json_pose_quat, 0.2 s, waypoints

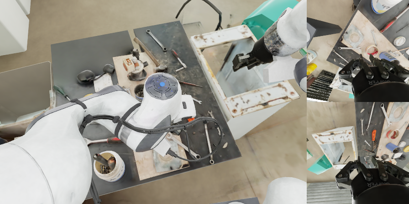R 482 -347 324, 27 5 -96, -8 100 3, 49. L 351 -63 179, 8 -9 -99, 70 71 0, 33. Camera 117 8 843, 46 -6 -89, -12 -99 0
{"right": {"position": [0.482, -0.347, 0.324], "rotation": [0.139, -0.036, 0.989, 0.023], "gripper": 0.049}, "left": {"position": [0.351, -0.063, 0.179], "rotation": [0.054, 0.379, 0.923, -0.025], "gripper": 0.033}}

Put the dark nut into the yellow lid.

{"right": {"position": [0.515, -0.380, 0.332], "rotation": [0.114, -0.013, 0.993, -0.003], "gripper": 0.048}, "left": {"position": [0.360, -0.103, 0.154], "rotation": [0.045, 0.406, 0.912, -0.021]}}
